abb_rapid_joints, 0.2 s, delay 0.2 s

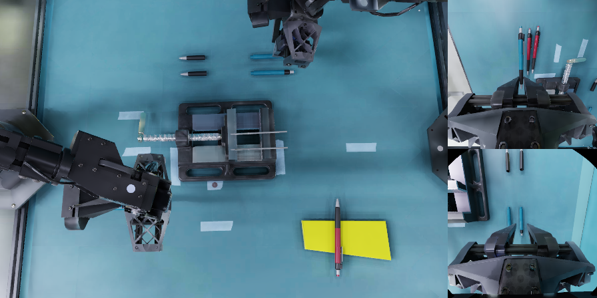R joints -35 17 20 18 38 -48, 218 -84 50, -1 34 -94, 100 0 -1, 26. L joints -16 8 23 -3 66 166, -103 152 81, -1 15 -99, 100 -1 -1, 8. Camera -156 1 782, 22 3 -98, -1 -100 -4
T_ROB_R: MoveAbsJ [-35.0,17.0,20.0,18.4,38.4,-48.2], vmax, fine, tool0;
T_ROB_R: g_MoveTo 26.0;
T_ROB_L: MoveAbsJ [-15.8,7.9,22.8,-3.4,65.9,165.7], vmax, fine, tool0;
T_ROB_L: g_MoveTo 8.3;

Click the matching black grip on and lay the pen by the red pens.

T_ROB_R: g_MoveTo 26.7;
T_ROB_L: MoveAbsJ [-16.2,11.9,25.2,-3.6,62.7,166.5], vmax, fine, tool0;
T_ROB_L: g_MoveTo 0.0;
